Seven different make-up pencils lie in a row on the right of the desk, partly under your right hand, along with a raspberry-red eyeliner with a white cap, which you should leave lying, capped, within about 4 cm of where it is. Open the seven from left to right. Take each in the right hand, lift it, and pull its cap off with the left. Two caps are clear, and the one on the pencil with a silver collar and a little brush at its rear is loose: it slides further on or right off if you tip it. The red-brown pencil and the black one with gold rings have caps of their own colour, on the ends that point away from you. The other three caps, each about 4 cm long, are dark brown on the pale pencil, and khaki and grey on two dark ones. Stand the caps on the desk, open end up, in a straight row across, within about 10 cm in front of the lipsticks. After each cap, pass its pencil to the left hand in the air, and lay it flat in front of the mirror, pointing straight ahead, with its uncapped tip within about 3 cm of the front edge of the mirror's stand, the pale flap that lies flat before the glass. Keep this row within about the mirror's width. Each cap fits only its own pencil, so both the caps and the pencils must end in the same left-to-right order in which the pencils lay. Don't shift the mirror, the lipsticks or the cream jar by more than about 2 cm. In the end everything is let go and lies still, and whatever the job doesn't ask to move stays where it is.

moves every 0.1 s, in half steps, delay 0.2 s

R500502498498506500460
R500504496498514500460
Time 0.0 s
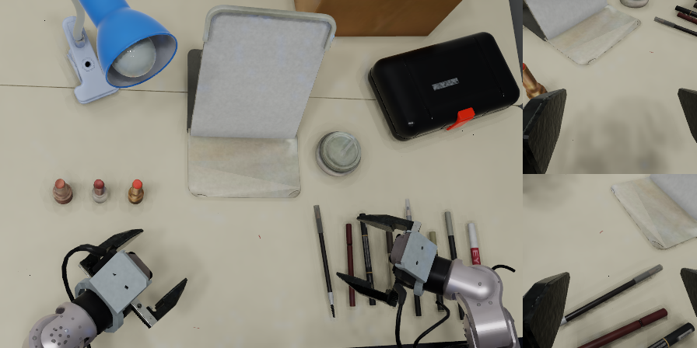C568 R578699288421549536536489593082e621676226 L513696281566540563569499428082e485679208

R497506488494536502460
R495506486492556502475
R495506480490570501487
R497506480490576499500
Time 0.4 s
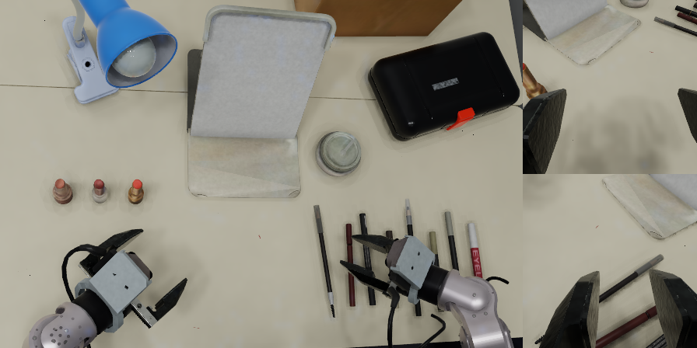C568 R578701287427550546549492587032e620678221 L513696281566540563569499428082e485679208

R499510476488578499500
R501514474486578497500
R502518470484576497500
R500520466484572495500
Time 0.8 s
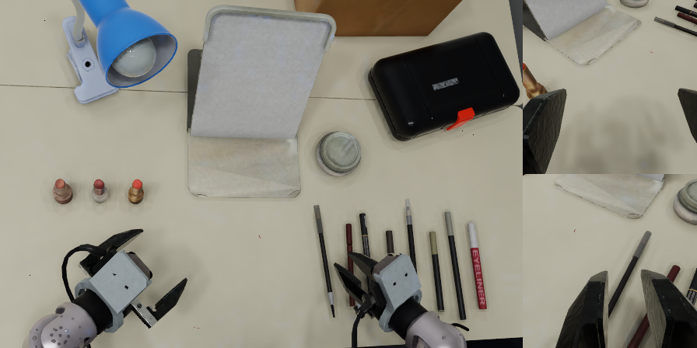C568 R577703284454553571583498555024e611686212 L513696281566540563569499428082e485679208

R501516472486552493500
R499510478490532493500
R497504488496512496500
R490500493e500500496
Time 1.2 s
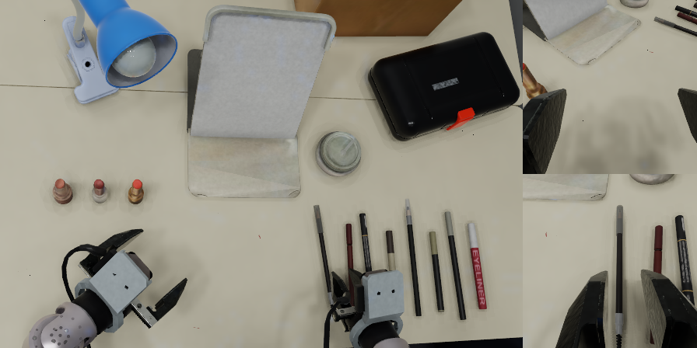C568 R578705280483559579598502520024e594692208 L513696281566540563569499428082e485679208

R490500495
R484500495500494504500
R484502495
R486502495
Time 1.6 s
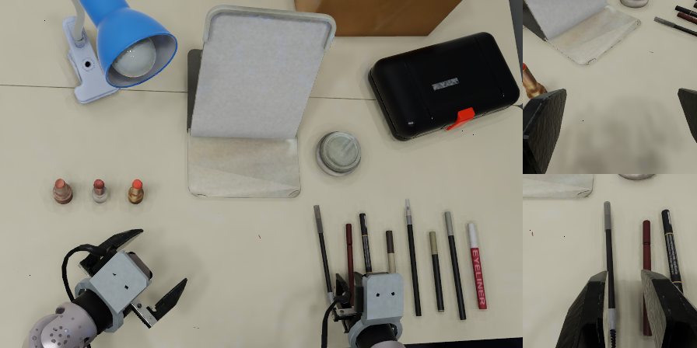C568 R579705279491560579599498512024e593692208 L513696281566540563569499428082e485679208

R490500495
R492500498
R494500498
hold
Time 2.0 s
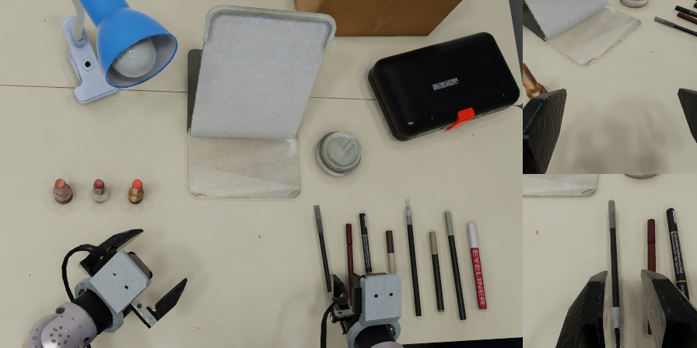C568 R578706279490561579599499514024e593692208 L513696281566540563569499428082e485679208

hold
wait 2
R500504504
R497510510
R493530522
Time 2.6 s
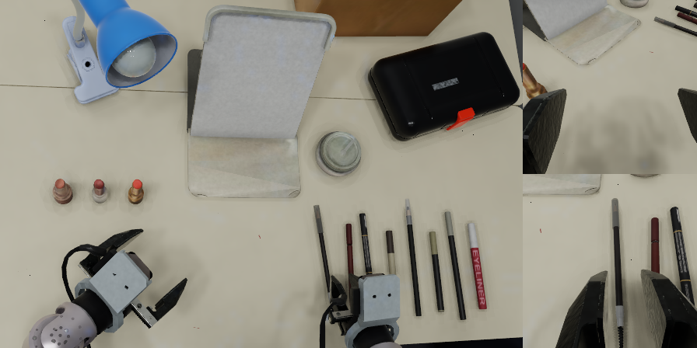C568 R578706278489561579599499514024e593692208 L513696281566540563569499428082e485679208

R492546532
R494550530
R497546522
R501536512
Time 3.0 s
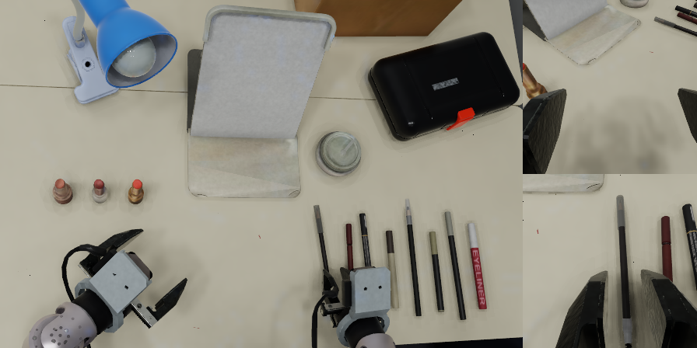C568 R576710281488561578599501515024e594692208 L513696281566540563569499428082e485679208

R504528506
R504518502500502498475
R504510502500500498475
R504504502500500496489
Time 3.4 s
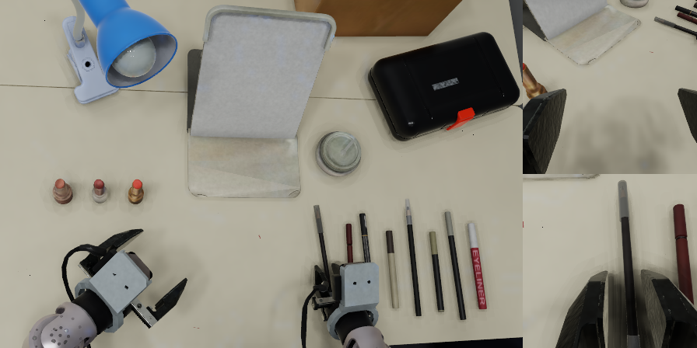C568 R575716284488561578599501515024e594692208 L513696281566540563569499428082e485679208

R504504500500500496494
R504504500500502496494
R504504500500500498494
R504504498
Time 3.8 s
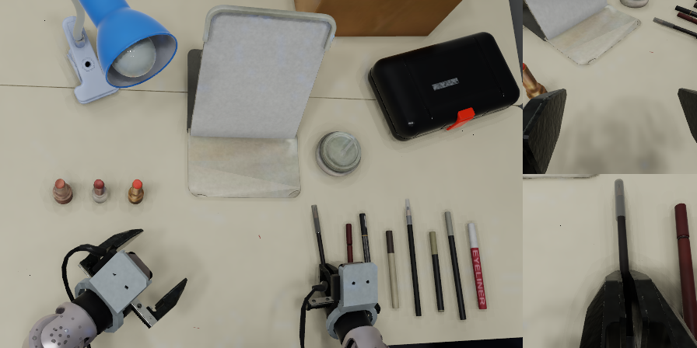C568 R575717284488560579599501515007e595692208 L513696281566540563569499428082e485679208

R504504498
R504504498
R502504498
R502502498
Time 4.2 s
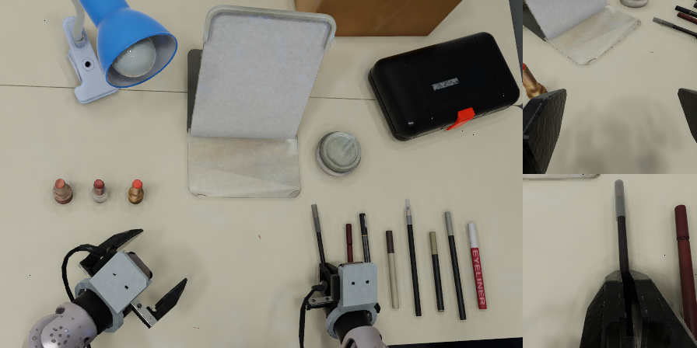C568 R575717284488560579599500515006e595692208 L513696281566540563569499428082e485679208

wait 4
R500492498 L502500502
R500482498 L506498502
R494456504500492500494 L516496509502498504500
R483430511502482502494 L525496513506498506500
R461416522506458508494 L533492516519492521460
R447424523504438508494 L533494518528486534460
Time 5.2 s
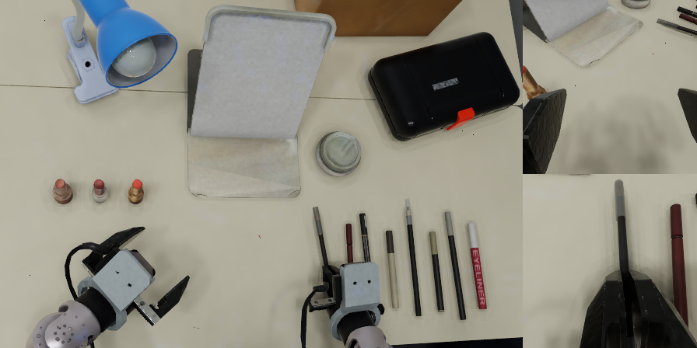C568 R576714284488562577598498518006e596692211 L515696283565540564570501429082e485680209

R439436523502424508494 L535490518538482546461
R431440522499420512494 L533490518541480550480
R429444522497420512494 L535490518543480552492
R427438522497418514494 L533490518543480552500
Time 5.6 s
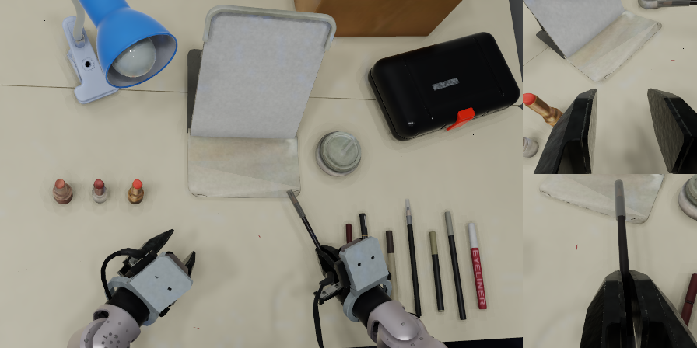C568 R568702288459561568585499552006e603689225 L520694286551539577574527438034e487682209

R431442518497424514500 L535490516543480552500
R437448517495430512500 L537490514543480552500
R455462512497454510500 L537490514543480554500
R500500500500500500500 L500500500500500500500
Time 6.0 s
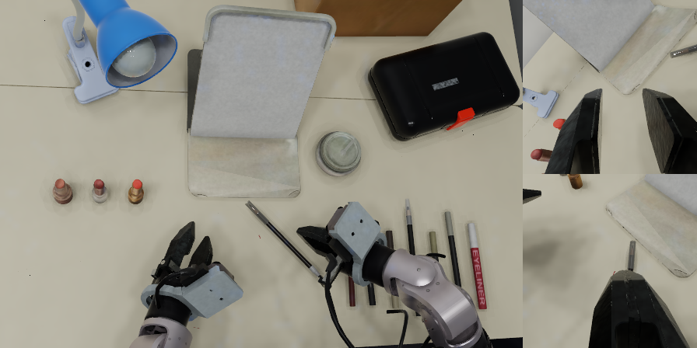C568 R557694292431561539552504585000e611678241 L525693290529530591566562459029e490684211

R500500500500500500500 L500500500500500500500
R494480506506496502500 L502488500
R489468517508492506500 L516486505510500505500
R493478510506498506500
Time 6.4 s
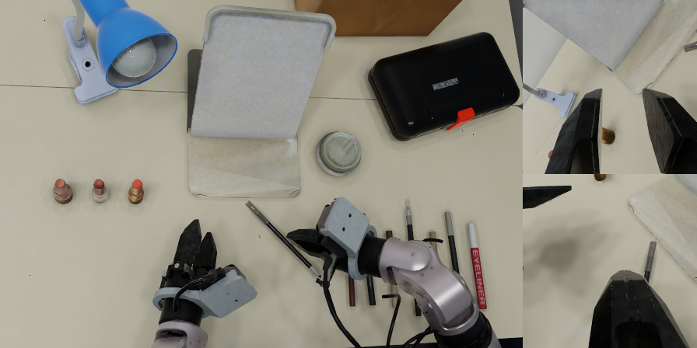C568 R555695290428563529543508590000e612675244 L527692291522526594561571466029e492685214

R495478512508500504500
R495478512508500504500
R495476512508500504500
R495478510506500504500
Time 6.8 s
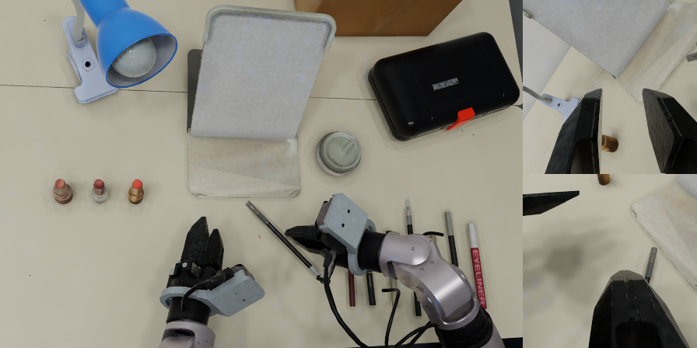C568 R554695291427563528541508591000e612674245 L528692291522524595561573468029e493686215

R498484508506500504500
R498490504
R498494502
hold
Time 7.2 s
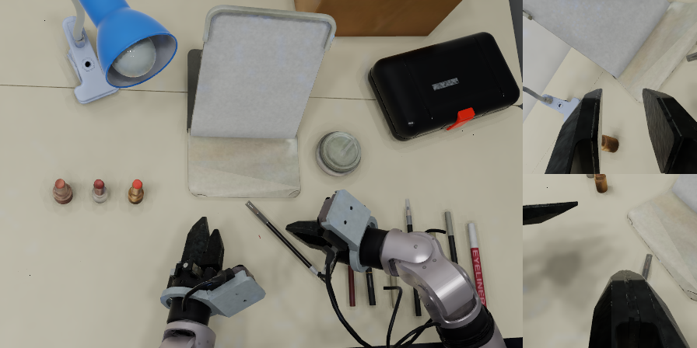C568 R554692292426561530541506591000e611673246 L528692291522524595560573468029e493686215

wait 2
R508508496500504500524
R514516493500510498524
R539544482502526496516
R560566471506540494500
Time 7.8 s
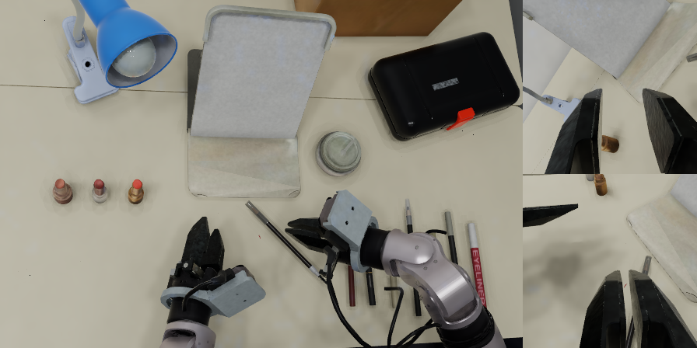C568 R554692292426560530542506591007e612673245 L528692291522524595560573468029e493686215

R560566471508542496500
R551544485514536497500
R528520497512522497500
R514508501508510496500
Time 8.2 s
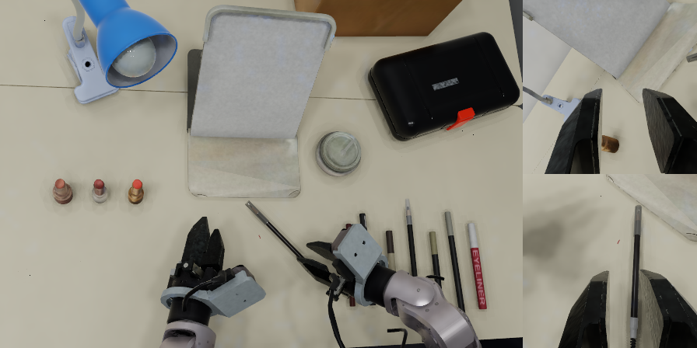C568 R564705286436562545561505579022e615681231 L528692291522524595560573468029e493686215

hold
R502504498
R502504498
R500504496
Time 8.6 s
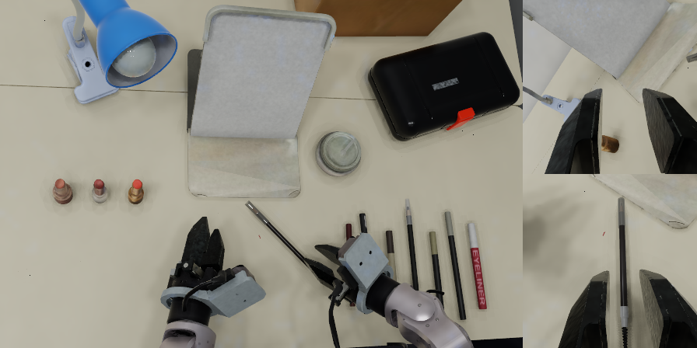C568 R567706286440561552566501575022e615682226 L528692291522524595560573468029e493686215

R500504496
R500504498
hold
hold
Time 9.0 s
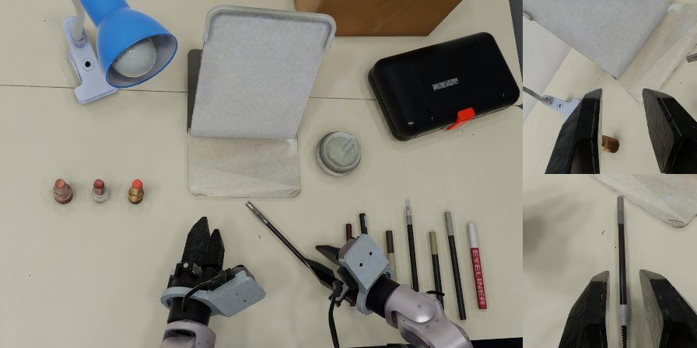C568 R567706286441561553567500575022e615682226 L528692291522524595560573468029e493686215

hold
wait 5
R496506504
R492512506
R483528515500502500500
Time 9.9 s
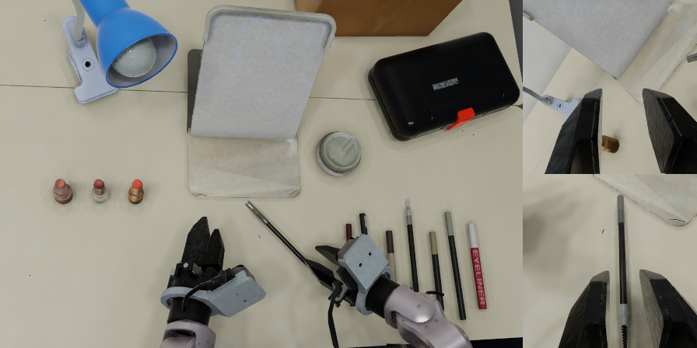C568 R567707286441561553567501575022e615683226 L528692291522524595560573468029e493686215

R475540525500504500500
R479544523
R487544515
R496534508
